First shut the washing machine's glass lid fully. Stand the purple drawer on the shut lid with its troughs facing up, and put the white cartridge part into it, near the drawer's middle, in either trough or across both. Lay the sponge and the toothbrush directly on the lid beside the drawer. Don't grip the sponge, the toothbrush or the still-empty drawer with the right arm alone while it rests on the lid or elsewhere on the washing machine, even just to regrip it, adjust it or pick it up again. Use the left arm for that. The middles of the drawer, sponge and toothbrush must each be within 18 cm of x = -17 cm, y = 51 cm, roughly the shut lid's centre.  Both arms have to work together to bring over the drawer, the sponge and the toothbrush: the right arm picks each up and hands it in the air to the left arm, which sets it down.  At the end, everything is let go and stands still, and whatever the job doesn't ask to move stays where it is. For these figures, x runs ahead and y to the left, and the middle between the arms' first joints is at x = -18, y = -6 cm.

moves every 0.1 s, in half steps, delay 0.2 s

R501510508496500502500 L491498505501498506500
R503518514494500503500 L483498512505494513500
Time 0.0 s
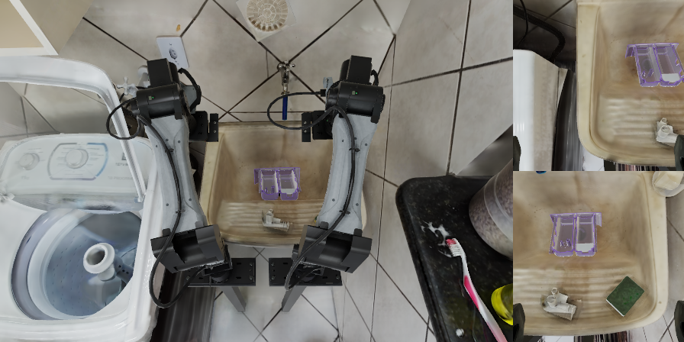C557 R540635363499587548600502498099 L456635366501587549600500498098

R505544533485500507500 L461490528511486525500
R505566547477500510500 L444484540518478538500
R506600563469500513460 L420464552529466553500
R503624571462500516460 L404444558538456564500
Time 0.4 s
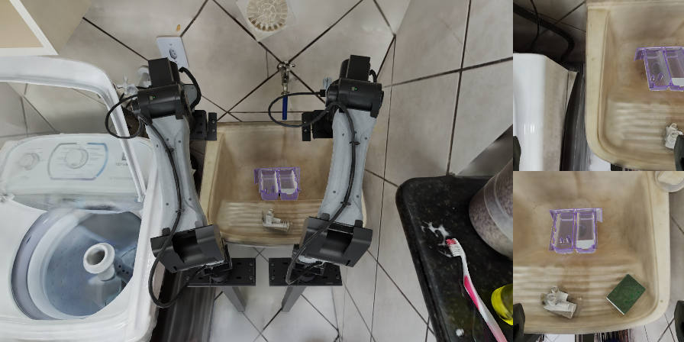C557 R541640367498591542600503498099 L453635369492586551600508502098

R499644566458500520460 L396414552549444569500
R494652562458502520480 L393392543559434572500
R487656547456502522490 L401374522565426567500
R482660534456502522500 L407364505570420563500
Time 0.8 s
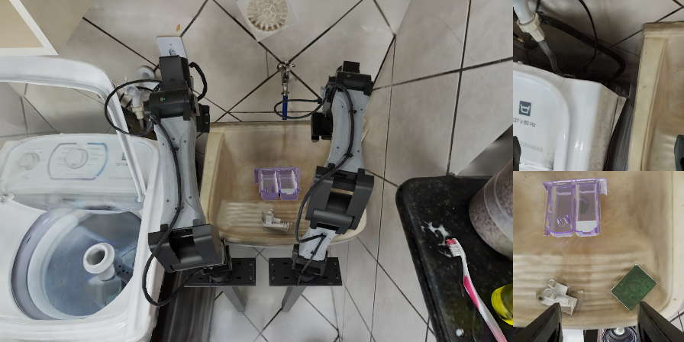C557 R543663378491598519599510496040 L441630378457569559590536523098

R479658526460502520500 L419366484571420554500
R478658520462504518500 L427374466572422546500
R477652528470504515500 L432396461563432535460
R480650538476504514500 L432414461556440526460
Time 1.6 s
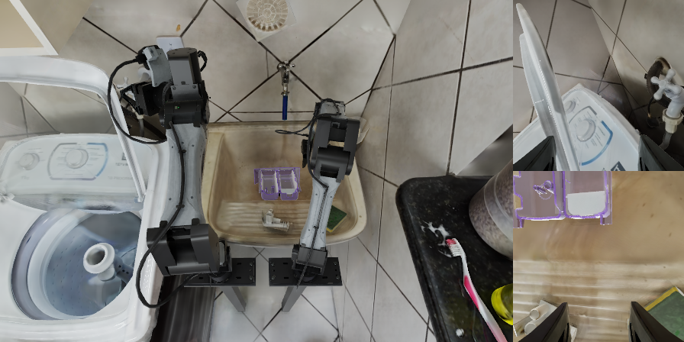C557 R541716389479597485597519488040 L418605377409516539542535584046

R485644583514502501500 L449480471528492503500
R485648571514502501500 L463470448538492502500
R484630555512502501500 L480460405550486499500
R483612545512502501500 L491448372562482498500
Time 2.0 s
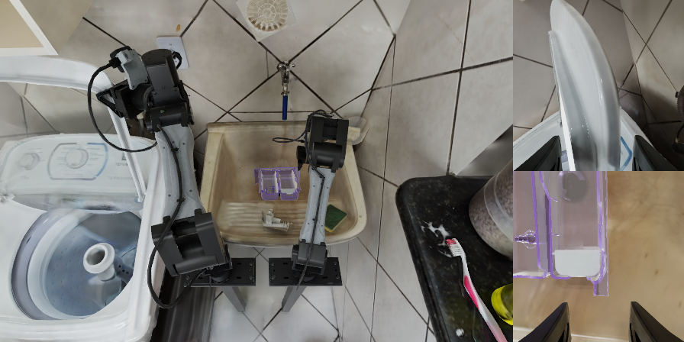C557 R540740401481598490598518490040 L406606373406512531534529590046

R484578535510502503500 L490452340567472493500
R487554527508502503500 L485456315569464489500
R488528517 L480470307572460485500
R487514509 L476484306572458485500
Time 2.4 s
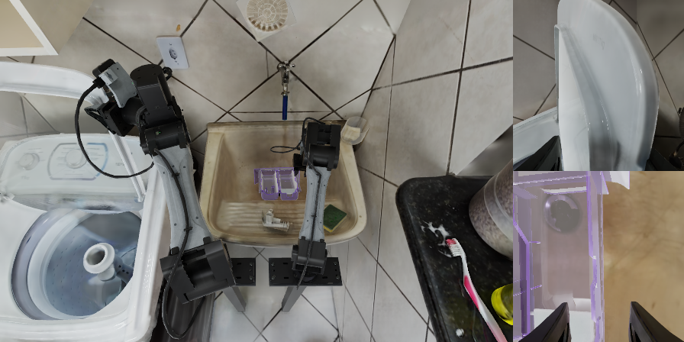C557 R540755406482598495598518491040 L405602356405509530530504595046

R486508501 L481506317570462487500
R486508497495502506500 L487522336564468486500
R486508495495502506500 L492536364557480490500
R486508495495500506500 L494540387555488492500
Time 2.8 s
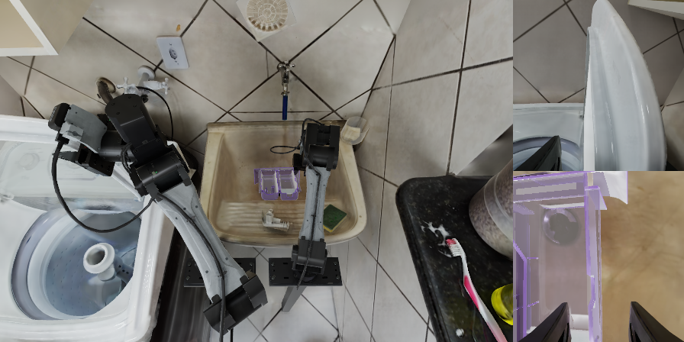C557 R540755408482598498598517491040 L401598322400506507505468594046

R487510489493500505500 L495550415549498493500
R489508487494500503500 L495550431545506495500
R493504489 L496536457546518503500
R497500494 L495526469545524511500
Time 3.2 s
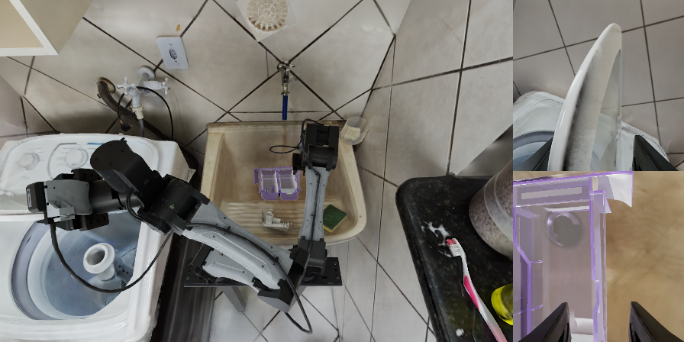C557 R538757408480598497598519490040 L399607295402511484481447582046

R500498496 L493528475543528514500
L490524481540532518500
L488526485540534520500
L483524488538536524500
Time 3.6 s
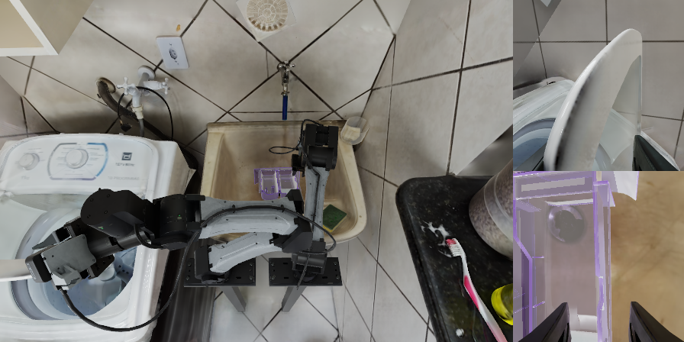C557 R538757407480598496598520490040 L399623276405522476468432566046

L481526492538538526500
L477528492534538526500
L476528498531536527500
L474524499527536529500
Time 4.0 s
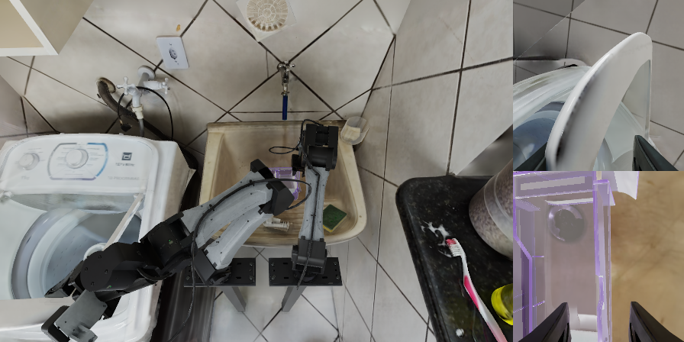C557 R538757407480598496598520490040 L399643263408532480462418542046

L477516508523532533500
L477512510521530532500
L479504512517528532500
L479498512515526532500
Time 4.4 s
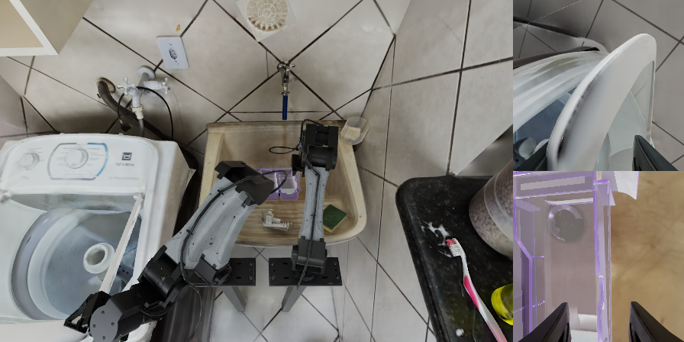C557 R538757407480598496598520490040 L399664256409538487460411520046

L480490514511526529500
L482486514509524529500
L484480514507522529500
L487480513505522529500
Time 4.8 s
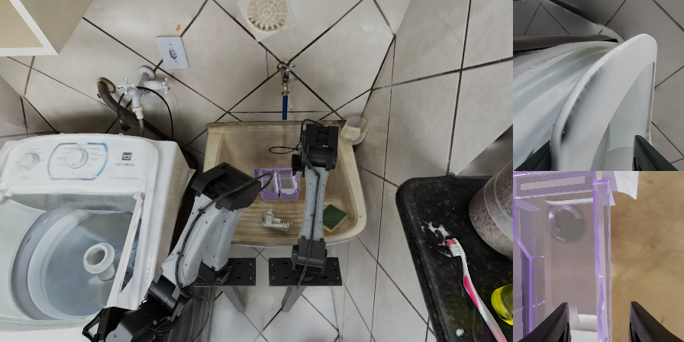C557 R538757407480598496598520490040 L400679255409542493458409502047

L491476513503520528500
L493472511501520526500
L499462510499518526500
L505464507498518524500
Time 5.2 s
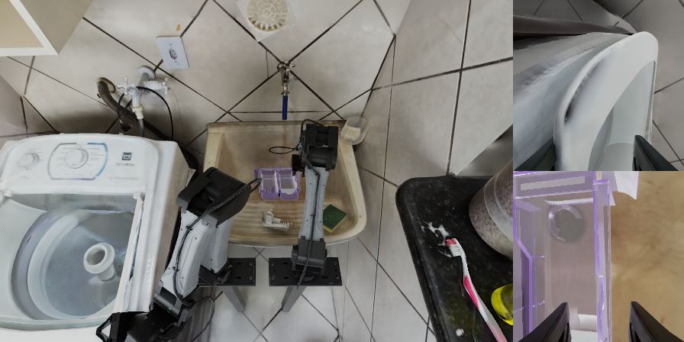C557 R538757407480598496598520490040 L402688256410543499457410489047

L517464506496516520500
L527466507494514516500
L533458509493514511500
L535448512491512507500
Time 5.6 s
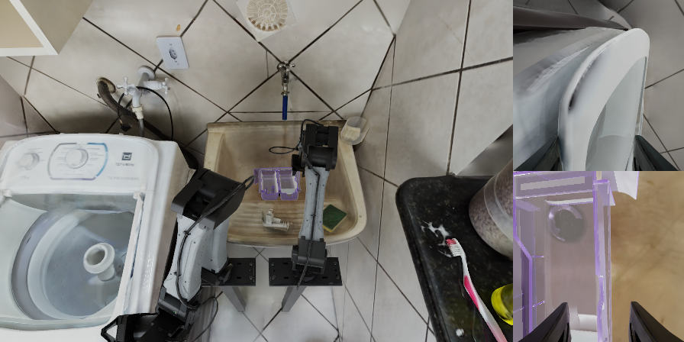C557 R538757407480598496598520490040 L405686255407538501462408488047

L533430515485512505500
L530422523483512504500
L521424530484512502500
L515430534486512501500
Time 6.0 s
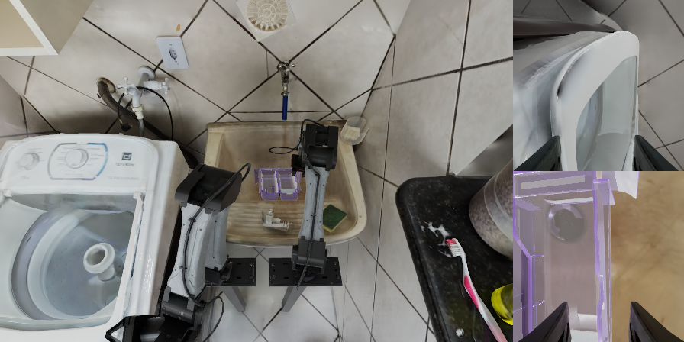C557 R538757407480598495598520490040 L411678254407537498463407496047

L509446531492510499500
L506456525494508499500
L504474519498506500500
L503482514
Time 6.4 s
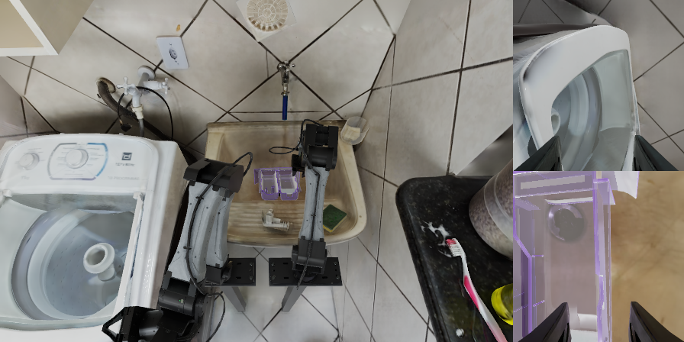C557 R538757407480598495598520490040 L413669256407537498462407504047

L501486508
L500484504
L500482502496502504500
L500482502496502504500
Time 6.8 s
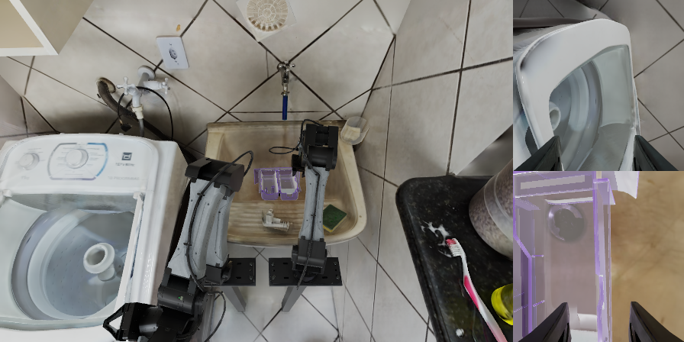C557 R538757407480598495598520490040 L413669258408538500462408503047

L498484502496502504500
L498488502
L498492504
L498496504
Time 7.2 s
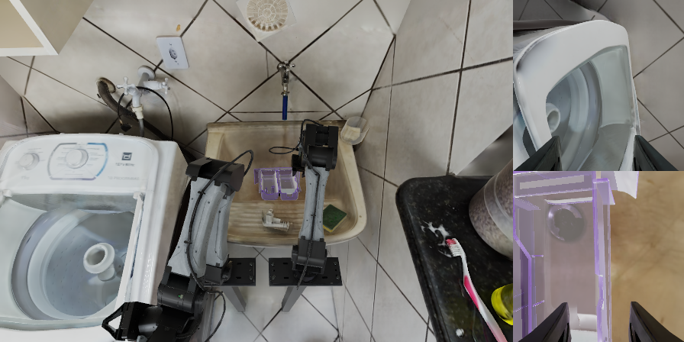C557 R538757407480598495598519490040 L413667258408538499462408505047

L500496504
hold
hold
hold
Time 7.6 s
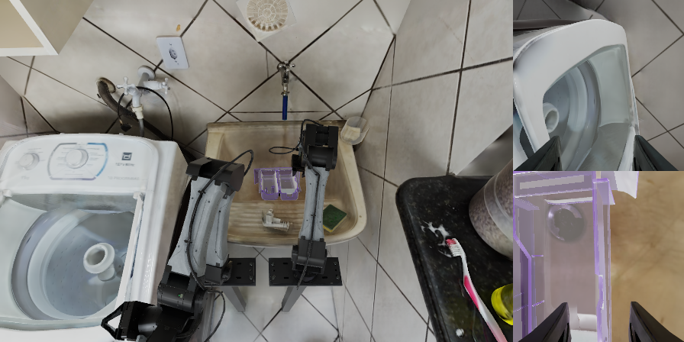C557 R538757407480598495598519490040 L413667258407537500463407505047

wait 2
R498506500
R496514498
R494532495
R491548493
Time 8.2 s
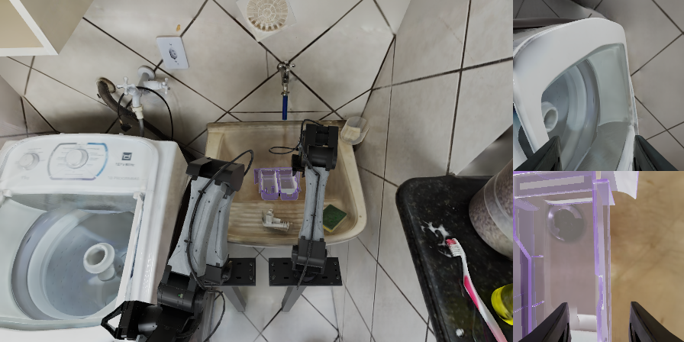C557 R538757407480598496598519490040 L413667258407537500463407505047

R487568491
R482590482
R478598476492498501500
R480590478492498501500
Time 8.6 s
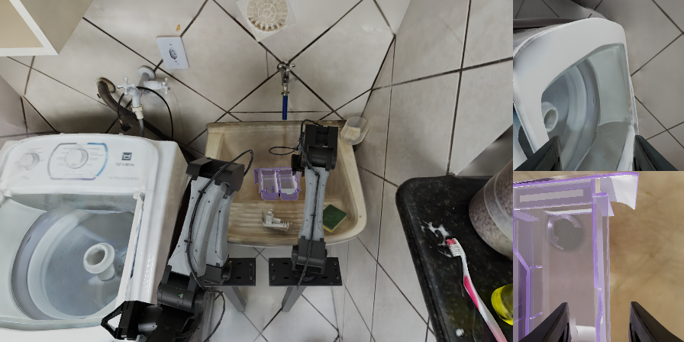C557 R537761408481598499598519490040 L413667258407537500463407505047

R485566490
R490546503
R493530505
R494526501
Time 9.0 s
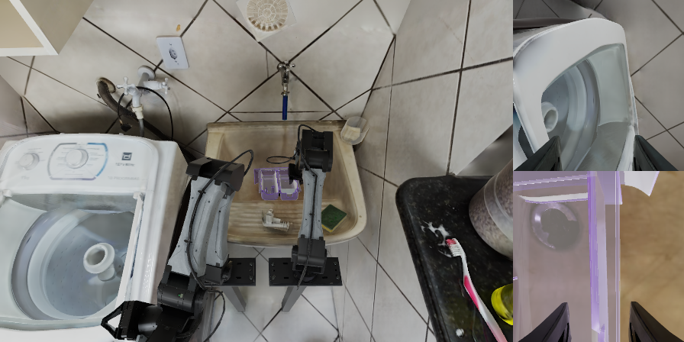C557 R535771405480598495598519491040 L413667258407537500463407505047

R495526493 L493502509500506496500
R493526491 L486504519501512492500
R493526489 L473508545500524482500
R493524489 L465516567501534472500
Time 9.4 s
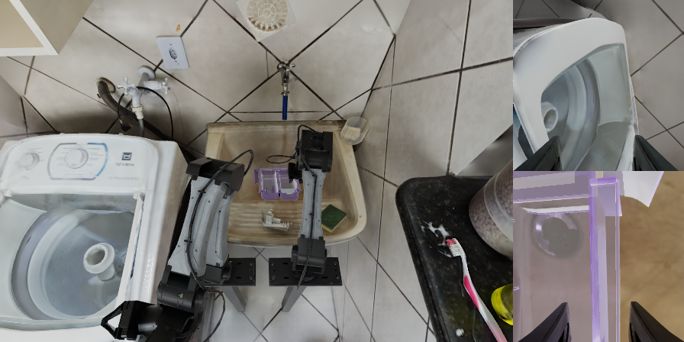C557 R535771407480598497598519491040 L412666259407537502463407506047

R497514492498500500460 L466524599496548457500
R498504500500502500460 L474530618491556447500
R502498504502502500483 L496534632482564440494
R500496502500502500493 L519538633476566435494
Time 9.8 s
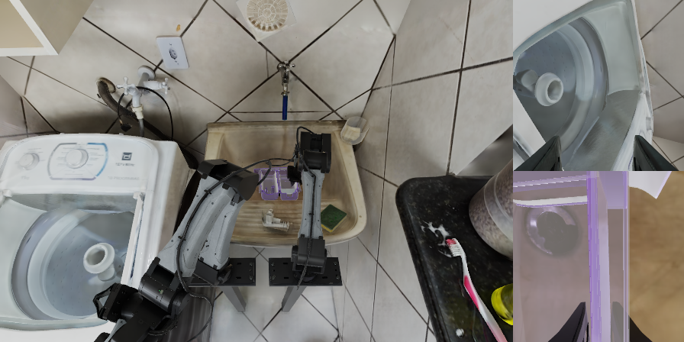C557 R535774405481598495598519491008 L404665275417549526455413521047

R500488504500500500493 L544536623466566438500
R500480504500500500493 L559532615460568444500
R499456506502500500493 L570522604456572457500
R497430506504500502493 L573512594453574469500
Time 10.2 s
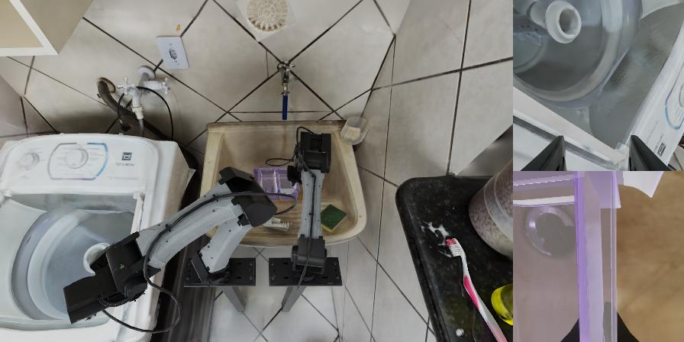C557 R535774405481598495598519491008 L405665300448571548453430553041

R493386505510500503493 L574502586455576483500
R489346511516498506493 L574492584458580494500
R479316510525496507493 L577486576462582502500
R471302511531494509493 L577484574465584508500
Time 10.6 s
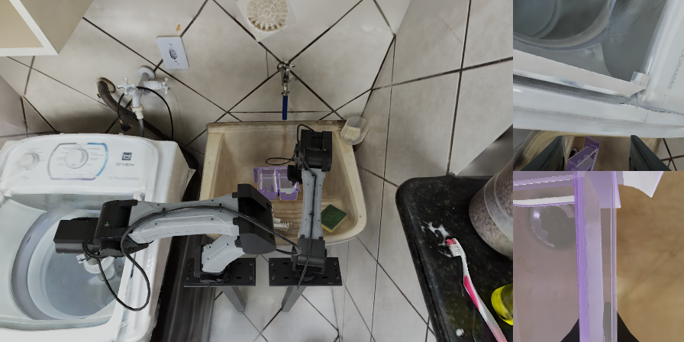C557 R534766402481598495598519489008 L416662321476583551482445581041

R457304490533488513493 L577484568466584515500
R448312479532484517493 L578486566470584519500
R442328454530480519493 L576488566473584523500
R438338435526476521493 L574490566477584526500
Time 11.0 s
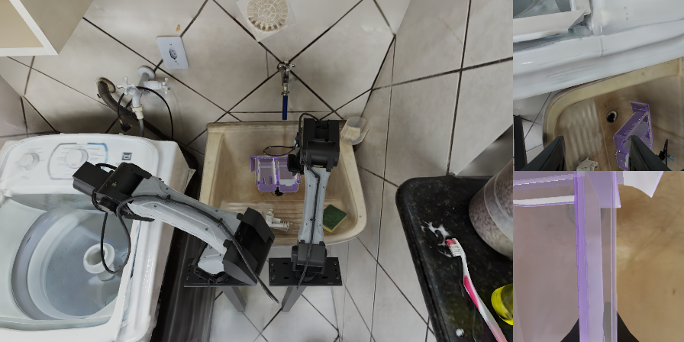C557 R531739399479598506597521494008 L430657337494587549531455584041

R432350419524472521493 L574492566481582528500
R429356412522470518493 L574492566485580531500
R422362418520470516493 L569494553489570531500
R419368427519472512493 L560496544491560529500
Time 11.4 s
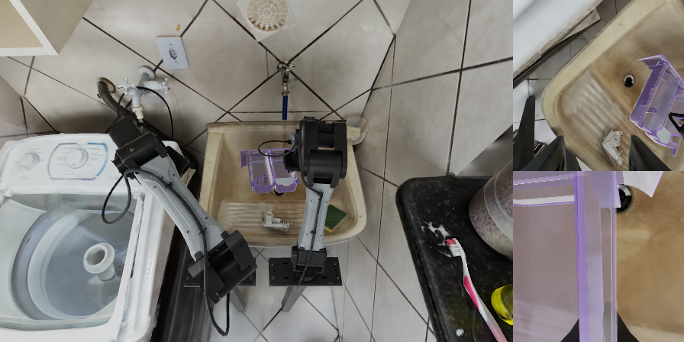C557 R523716387472595514596527506008 L447653351507590544573466559041

R413366449519474508493 L537500528494540523500
R408364460516478504493 L520502520494526519500
R407360466514484499493 L501506510495512514500
R412352477514490497493 L493508505495504512500
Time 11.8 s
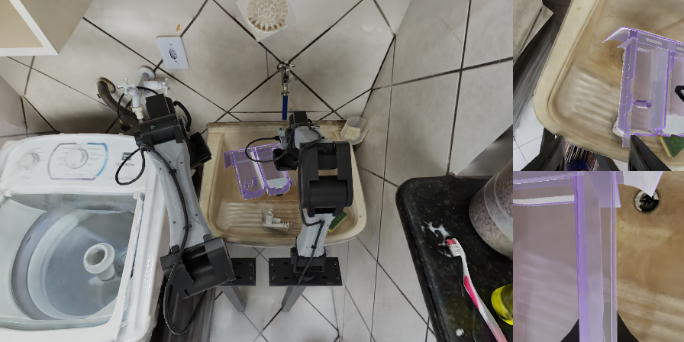C557 R510697378469593518594527522008 L458651357511591540590474534041

R430360479517498496493 L490510501495500510500
R446374474514502497493 L490510501495498508500
R471408471510504499493 L490510501495498508500
R484432476508504499493 L490510501495498508500
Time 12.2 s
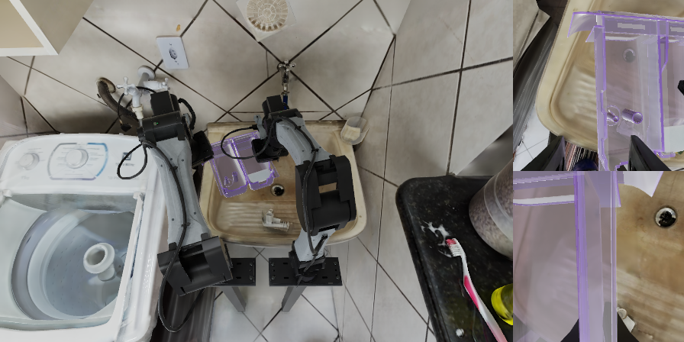C557 R495677376469592523592523532008 L458651357510591540591476532041

R495454485508504501493 L492508501495498506500
R501462494508504501493 L494506501
R500464500510502503493 L496504502
R498462504512502505493
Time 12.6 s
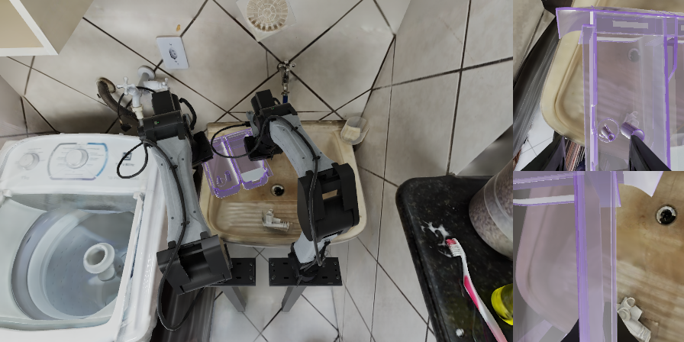C557 R493674372472593521593521530008 L457652357507592538592479533041

R495462506514500505493
R495462508514500505493
R495466508514500505493
R495476506510500505493
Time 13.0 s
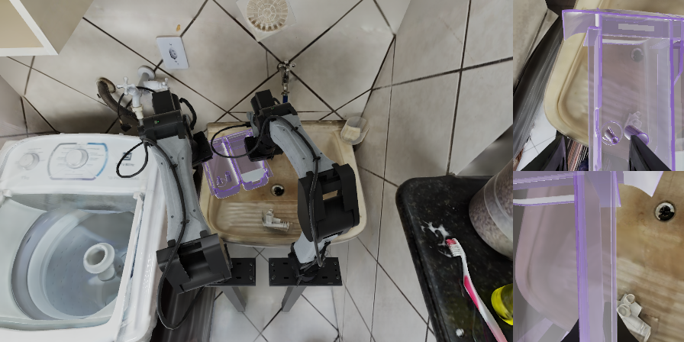C557 R493672372472593523593521529008 L457652357507592538592480533041

R498492504
R498502504
R498504504
R496504504
